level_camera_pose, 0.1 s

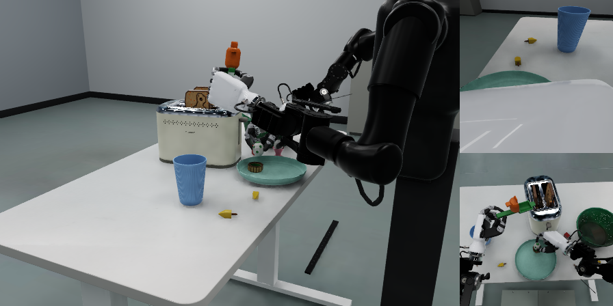R 81 375 1192, -32 40 -86, -94 -2 34, 29, tips -45 120 184, -47 171 203, -49 123 148, -68 130 137, -88 137 128. L 3 140 1109, 12 -49 86, -98 -19 2, 14, tips 36 116 189, 39 168 200, 43 125 148, 65 130 141, 85 134 133. Camera 403, 0 31 95, 100 0 0
R520594548468540414406498534029t500500500i500500500m500500500r500500500l500500500 L501535527512451586402481502014t500500500i500500500m500500500r500500500l500500500

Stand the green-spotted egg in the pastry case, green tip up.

R519594549466545418407492535000 L501535527512451586402481502000
